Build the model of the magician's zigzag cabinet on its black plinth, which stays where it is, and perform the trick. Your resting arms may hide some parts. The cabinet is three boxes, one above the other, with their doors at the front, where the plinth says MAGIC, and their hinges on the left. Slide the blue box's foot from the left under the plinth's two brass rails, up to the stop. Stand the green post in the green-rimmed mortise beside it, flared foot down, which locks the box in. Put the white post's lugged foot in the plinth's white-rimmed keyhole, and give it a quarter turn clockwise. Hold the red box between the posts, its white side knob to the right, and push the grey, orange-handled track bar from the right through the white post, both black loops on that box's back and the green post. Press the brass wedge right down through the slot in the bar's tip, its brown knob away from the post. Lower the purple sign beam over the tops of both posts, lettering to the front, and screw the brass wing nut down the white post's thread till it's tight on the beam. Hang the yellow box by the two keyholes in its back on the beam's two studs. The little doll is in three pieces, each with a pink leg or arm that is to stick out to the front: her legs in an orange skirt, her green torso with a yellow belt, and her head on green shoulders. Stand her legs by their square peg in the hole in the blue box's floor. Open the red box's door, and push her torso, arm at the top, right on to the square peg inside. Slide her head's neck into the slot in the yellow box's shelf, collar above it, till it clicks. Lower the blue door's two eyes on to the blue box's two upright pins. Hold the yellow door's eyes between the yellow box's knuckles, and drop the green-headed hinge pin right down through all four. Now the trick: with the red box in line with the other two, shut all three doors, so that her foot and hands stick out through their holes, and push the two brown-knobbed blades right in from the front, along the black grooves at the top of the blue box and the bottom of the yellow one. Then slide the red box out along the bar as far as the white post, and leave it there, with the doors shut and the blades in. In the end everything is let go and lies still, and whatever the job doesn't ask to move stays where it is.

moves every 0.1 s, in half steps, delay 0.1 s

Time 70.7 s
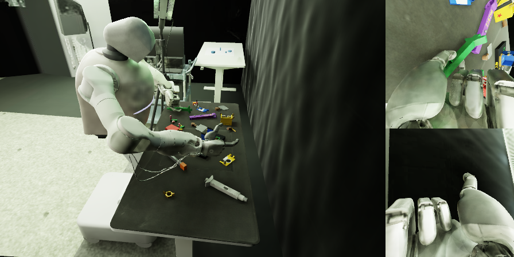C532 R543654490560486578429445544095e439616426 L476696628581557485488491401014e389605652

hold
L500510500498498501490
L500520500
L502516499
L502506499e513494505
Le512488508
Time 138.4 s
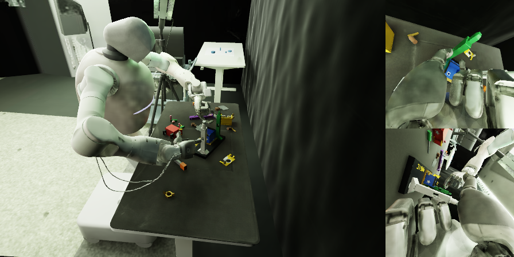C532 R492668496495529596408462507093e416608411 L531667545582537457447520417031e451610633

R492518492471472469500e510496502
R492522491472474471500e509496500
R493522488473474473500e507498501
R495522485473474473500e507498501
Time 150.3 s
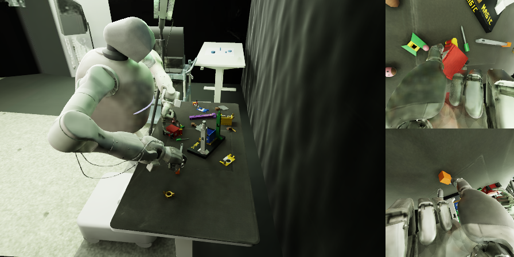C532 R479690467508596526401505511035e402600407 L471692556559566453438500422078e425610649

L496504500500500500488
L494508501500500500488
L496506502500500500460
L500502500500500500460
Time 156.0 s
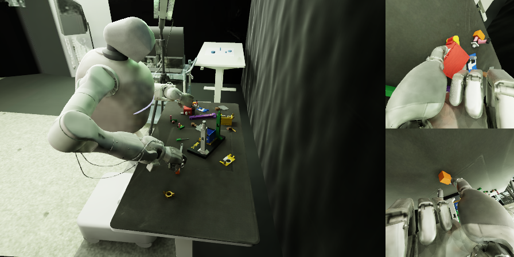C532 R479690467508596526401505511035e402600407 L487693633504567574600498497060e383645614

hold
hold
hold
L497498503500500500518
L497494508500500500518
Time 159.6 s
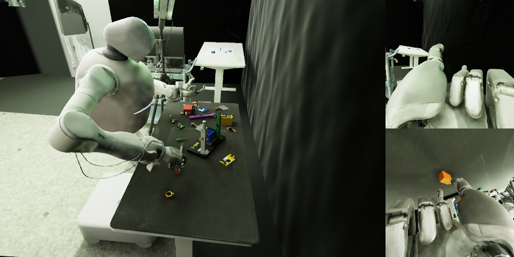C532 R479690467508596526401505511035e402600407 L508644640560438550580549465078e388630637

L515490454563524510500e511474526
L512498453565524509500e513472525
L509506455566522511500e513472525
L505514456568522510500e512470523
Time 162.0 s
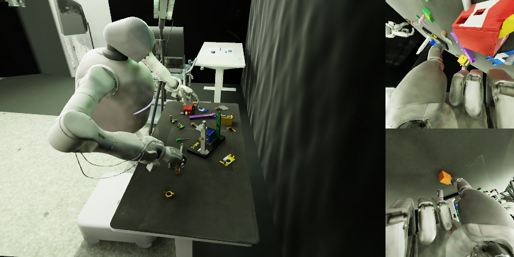C532 R479690467508596526401505511035e402600407 L493681622522571433595500532078e406593657

L487512530533522495500e512478501
L486512528531522495500e512482501
L487510525526520495500e509484500
L489508525522516495500e509486500
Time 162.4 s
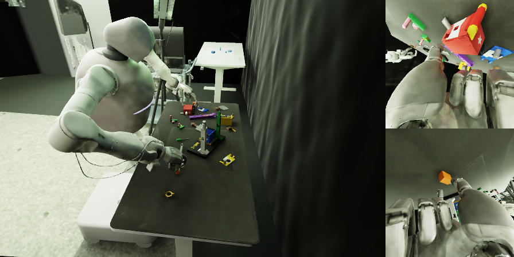C532 R479690467508596526401505511035e402600407 L489684628516585449599491514078e408589657

L492506521520516496500e509486500
L493506518518514496500e507490501
L496502515514510496500e504492500
L495502513510508498500e504492500
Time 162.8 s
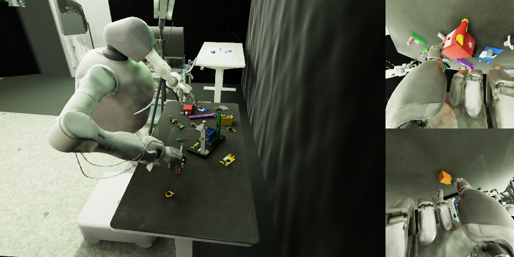C532 R479690467508596526401505511035e402600407 L487686633513591460599486501078e410587657

L496502511506506499500e504496500
L500500504504504498500e502498499
Le500498500
hold
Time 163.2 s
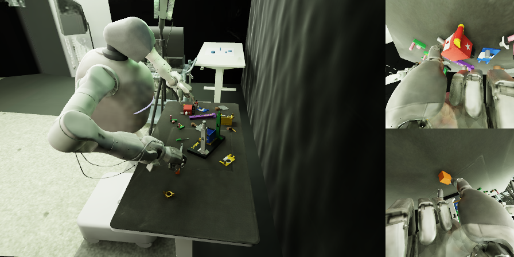C532 R479690467508596526401505511035e402600407 L486687634512592463599486497078e410586657

hold
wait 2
L501512497
L502522495
L502520495
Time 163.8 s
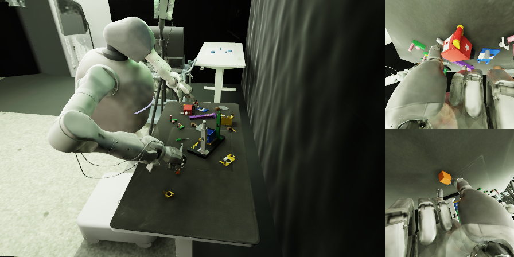C532 R479690467508596526401505511035e402600407 L486688634512592464599485497078e409588657

L502518495
L502520495
L502520495
L500512496
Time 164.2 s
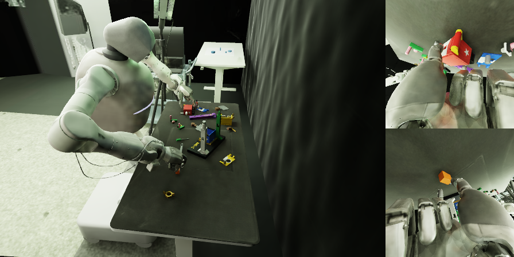C532 R479690467508596526401505511035e402600407 L487692633513592464599485497078e406595657

L499504498
hold
L500500496501502502489
L500498491501502502489
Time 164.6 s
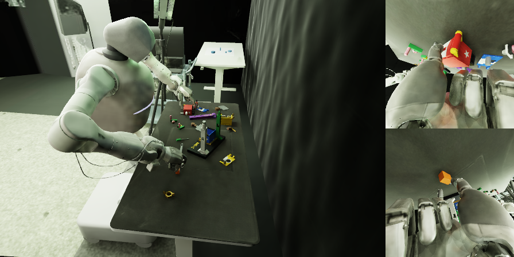C532 R479690467508596526401505511035e402600407 L487693633513592464599485497078e406597656

L501498493500500500460
L499500498500498500460
L500502500500500500460
L500502500500500500460
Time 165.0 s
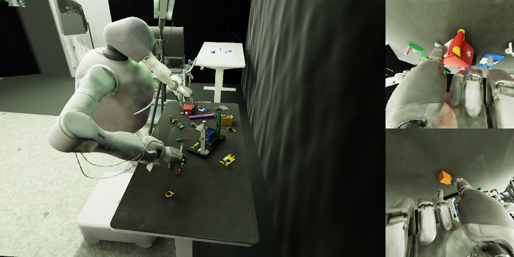C532 R479690467508596526401505511035e402600407 L487693632512592464599486497059e406596656

L500500500500500500460
L498470501
L498442501
L502462504
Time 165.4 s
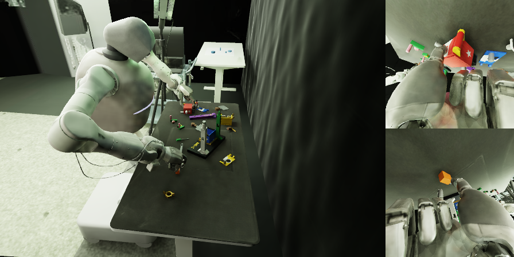C532 R479690467508596526401505511035e402600407 L487689632512592463599486497059e408592657

L501492502
hold
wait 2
L508492492498498501490e502498499
L528474470494496501490e504496500
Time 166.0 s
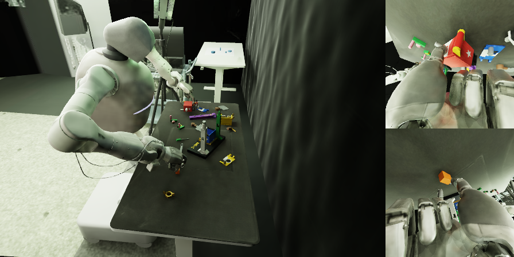C532 R479690467508596526401505511035e402600407 L487685631512592464599486497059e411585657

L550448445488496499490e506494499
L563424424484496498490e508488499
L565404408483496501490e508484499
L555390397482498504490e506480499
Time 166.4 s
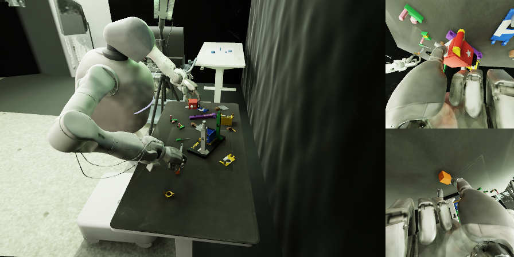C532 R479690467508596526401505511035e402600407 L498672618513588455599486501059e412583657

L539384395483504505490e504480498
L522386401486506504490e500482500
L505398411491508504490e497482499
L494412426493508505490e496486500
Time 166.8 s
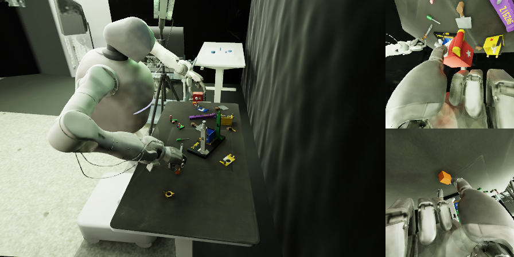C532 R479690467508596526401505511035e402600407 L505648596508583445600490500059e413579657

L489438446497508503490e496490500
L493462468e497494499
L495486489e500496500
hold
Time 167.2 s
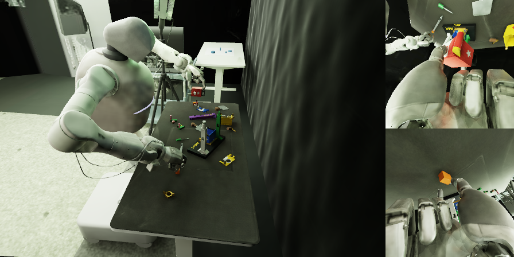C532 R479690467508596526401505511035e402600407 L503637586504582443600492496059e412577657

hold
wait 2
L504504500e503510501
L510516498496498502490e505530502
L518530492494498501490e511552500
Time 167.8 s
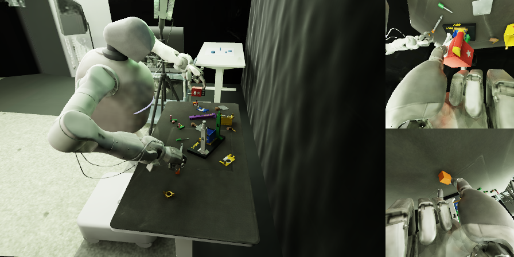C532 R479690467508596526401505511035e402600407 L503638586504582442600493496059e413579657

L527542477493502499490e524572496
L530556454493506499490e538588488
L531564425495512498490e557592475
L529566398499518498490e575588461
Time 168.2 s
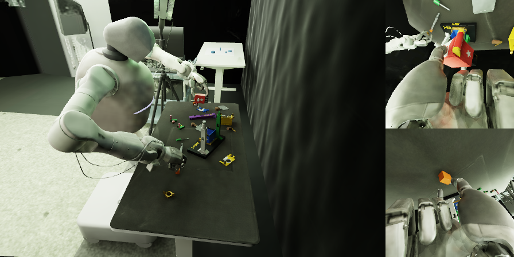C532 R479690467508596526401505511035e402600407 L509648579503579439600492494059e420594655

L526564371503526497490e592578445
L520558356508532494490e600560434
L512546348516536491490e604542424
L506536358520536487490e598522420
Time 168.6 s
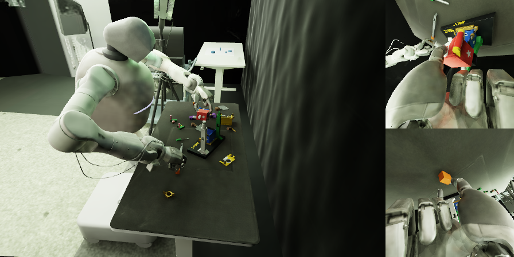C532 R479690467508596526401505511035e402600407 L513663551493582444596491474059e438609643

L501530377521534484490e586504423
L501522402521530484490e572494429
L500512430516524486490e551490447
L502506460509514492490e529492467
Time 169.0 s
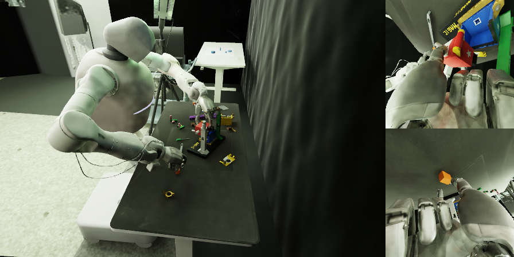C532 R479690467508596526401505511035e402600407 L513670528490591459586487450059e455610628

L500502485505504496490e510498487
L499500498
hold
hold
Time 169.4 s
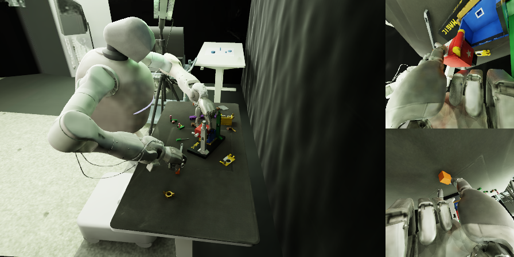C532 R479690467508596526401505511035e402601407 L513670525492592463583486447059e458610625

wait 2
R500500500502498499500e500500500
R502504504507496501500e501506502
R502510510515494504500e502514504
R504512514521490504500e502520504
R505512511525490502500e500524504
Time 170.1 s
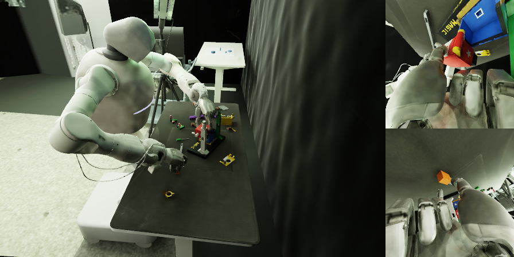C532 R480691468505594534400502507035e402602407 L513670525492592463583486447059e458610625

R502510505528492503500e496526506
R500506500531492502500e490528507
R499504492530494498500e486528508
R496502486525498498500e485524506
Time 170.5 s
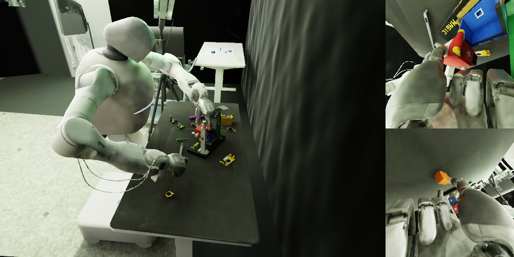C532 R481693469501584554400500501035e400608409 L513670525492592463583486447059e458610625

R495500483523500497500e485520506
R495500483516500497500e487514506
R497500488507500497500e493508503
R498500495e496504502
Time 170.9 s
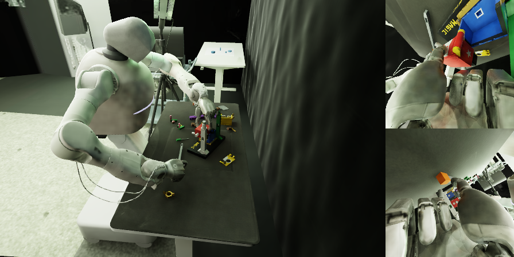C532 R480693466502576565400502501035e397611410 L513670525492592463583486447059e458610625

hold
hold
hold
hold
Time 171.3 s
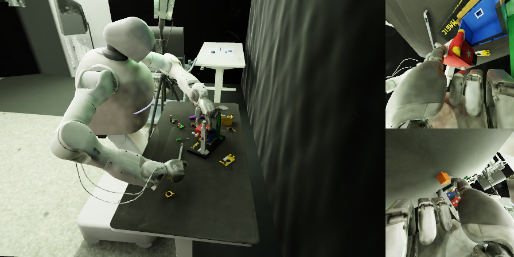C532 R480692465503576565400503501035e397612410 L513670525492592463583486447059e458610625

R501510506503498501500
R500522511
R499520512
R500516509
R501518508
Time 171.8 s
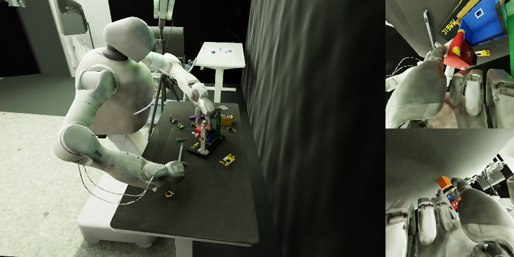C532 R480696467502575566400502500035e397616411 L513670525492592463583486447059e458610625

R502518510
R501512506
R501504502
hold
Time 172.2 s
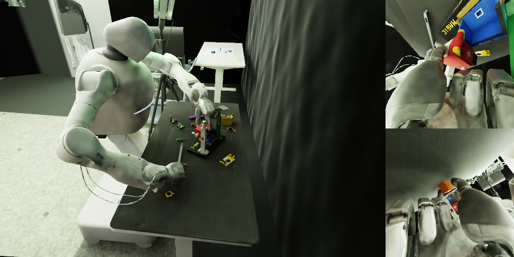C532 R480699469502575566400502500035e398619413 L513670525492592463583486447059e458610625

R501500506500500500492
R502500510500500500492
R501500506500500500469
R501500502500500500473
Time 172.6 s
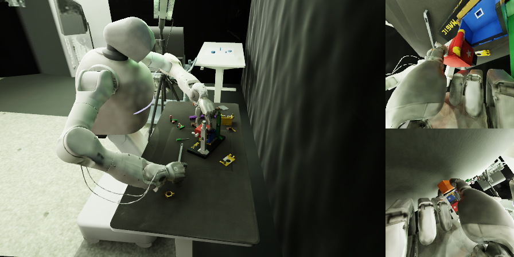C532 R480699470502575566400502500024e398619413 L513670525492592463583486447059e458610625

R500500500500500500485
R500500500500500500485
R499500498500500500485
R499470498
R500440500
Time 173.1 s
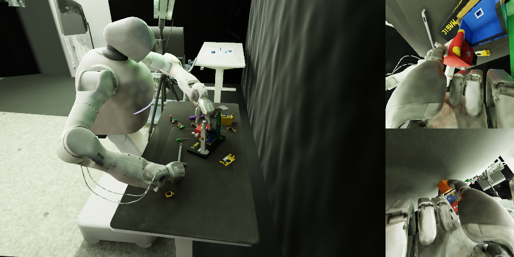C532 R480698470502575566400502500018e398618413 L513670525492592463583486447059e458610625

R501462497
R498492496
R500500500
hold
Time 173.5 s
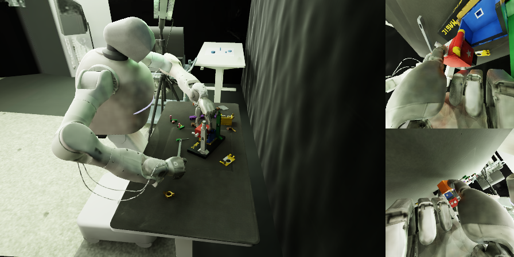C532 R480692470502575566400502500018e397613411 L513670525492592463583486447059e458610625

hold
R501498506e498504501
R501494523504498498490e496512506
R502486545510496498490e494526511
R505476561514496498490e488536516
R506468569515498495490e482544523
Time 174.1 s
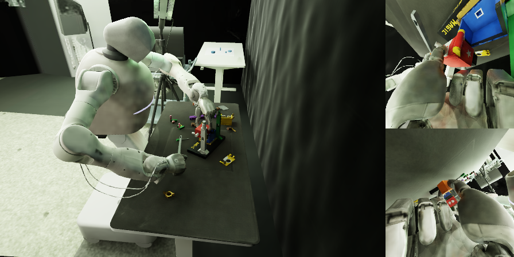C532 R481689477502572570400503499018e396617412 L513670525492592463583486447059e458610625

R506460569517500495490e473550529
R505454561517502495490e465554535
R506450548517506495490e456554543
R506450528515512495490e445552550
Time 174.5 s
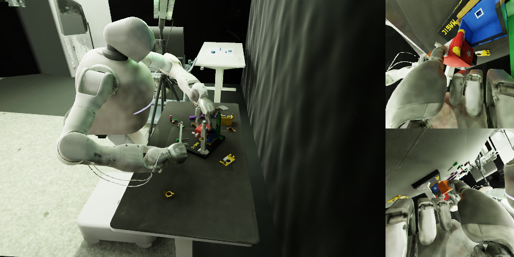C532 R482680491505562578400508500018e389628419 L513670525492592463583486447059e458610625

R505452507511518495490e437546556
R503458481505522498490e432538560
R494470457502526499490e427528562
R487478436499528503490e424518566
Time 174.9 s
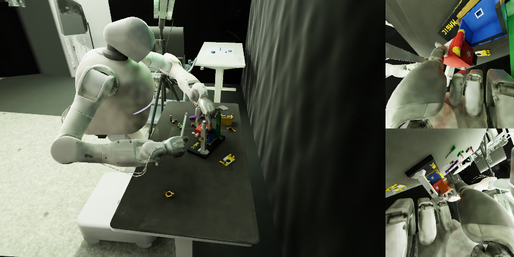C532 R483670490518557580402510515018e376637431 L513670525492592463583486447059e458610625

R476490421494532507490e424508566
R467498414489532509490e428498564
R458504409486530513490e435492561
R452508414486528513490e442486556
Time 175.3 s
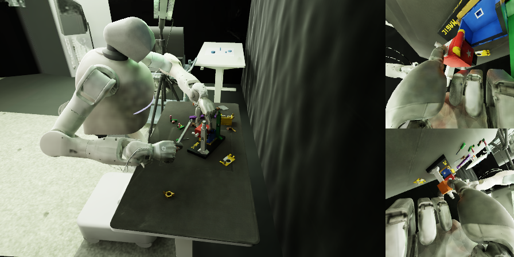C532 R478668472532563571407507536018e360638445 L513670525492592463583486447059e458610625

R450510421487526515490e450482550
R454510435489522514490e461484541
R464506452491516508490e472486530
R477504473495508504490e484492518
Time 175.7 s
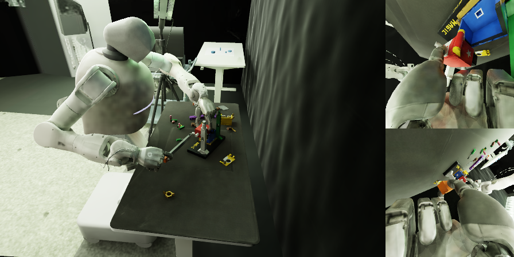C532 R468670457537573558414503552018e350635454 L513670525492592463583486447059e458610625

R492502491e496498506
hold
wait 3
R516506497e515516500
R553518496e551550502
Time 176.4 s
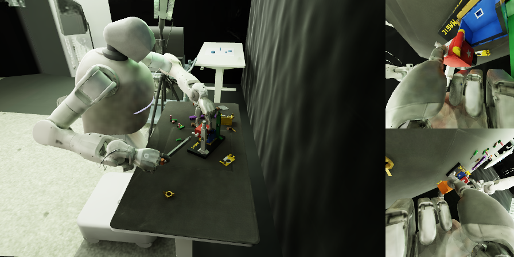C532 R467670454537574556416502554018e350635456 L513670525492592463583486447059e458610625

R582520497e580568502
R570512500e569552503
R529504501e529520502
R506500499
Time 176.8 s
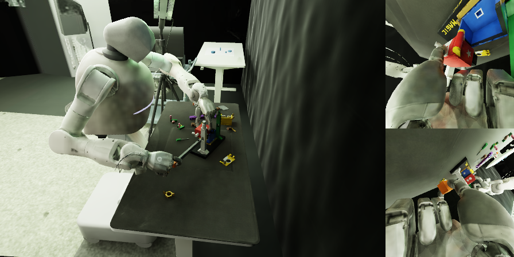C532 R479674454537574556416502554018e362645457 L513670525492592463583486447059e458610625

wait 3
L498500496
L498500495499500503490
L498500495
L496500495
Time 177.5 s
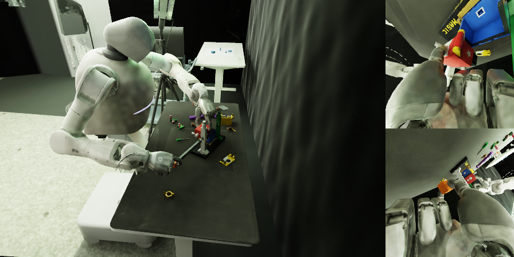C532 R480674454538574556416502554018e362646457 L513670524491592463583487447059e458610625

L496500495
hold
hold
hold
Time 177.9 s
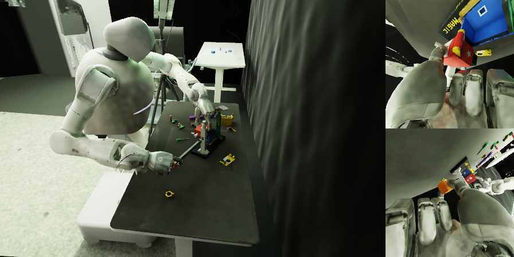C532 R480674454538574556416502554018e362645457 L512670524491592462583487447059e458610624

hold
R502500504
R502500505
R503500507
R505500507e497492484
R505500507502502499490e496490482
R502500505
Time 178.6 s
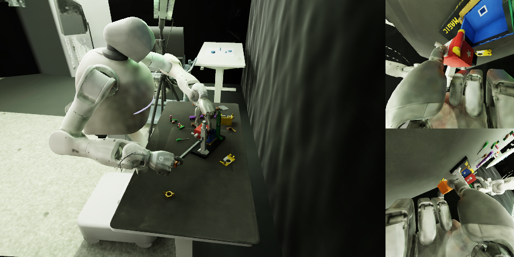C532 R481674455538574556416502554018e362645455 L512670524491592462584487447059e458610624

R502500505
R504498505
R505498507
R505500507
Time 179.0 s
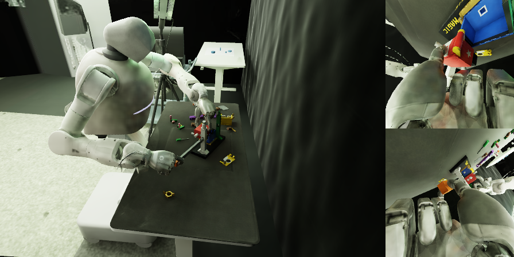C532 R481674456538574556416502554018e362645455 L512670524491592462584487447059e458610624

R505500507e501494487
R503500507e500492485
R502500505
R504498505
